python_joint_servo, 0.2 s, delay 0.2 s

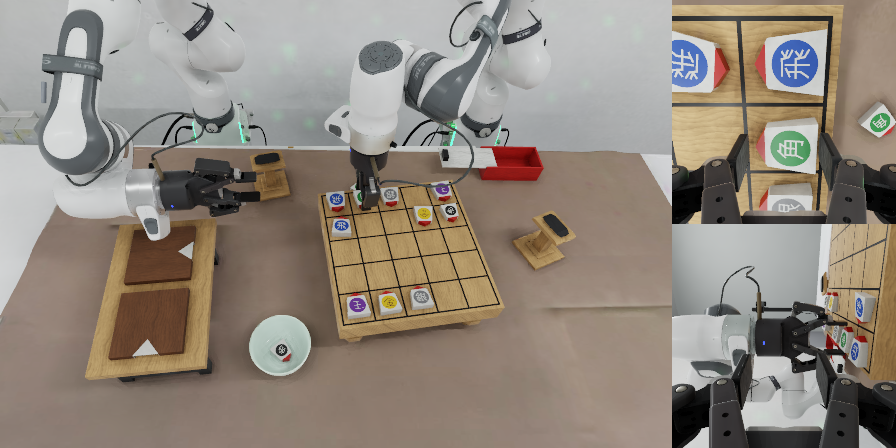R joints -14 11 6 -122 81 82 -43, 516 -199 252, -8 100 0, 0 0 -100, 53. L joints -56 8 11 -109 -2 118 40, 447 19 142, 0 -1 -100, -99 -15 0, 55. Camera 1052 -54 873, -59 1 -81, 0 100 2
right.servo_j([-0.251, 0.191, 0.102, -2.124, 1.409, 1.429, -0.751])
right.gripper.move(0.053)
left.servo_j([-0.972, 0.132, 0.192, -1.910, -0.027, 2.052, 0.706])
left.gripper.move(0.055)

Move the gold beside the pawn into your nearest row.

right.gripper.move(0.052)
left.servo_j([-0.939, 0.071, 0.217, -1.908, -0.015, 1.984, 0.798])
left.gripper.move(0.056)
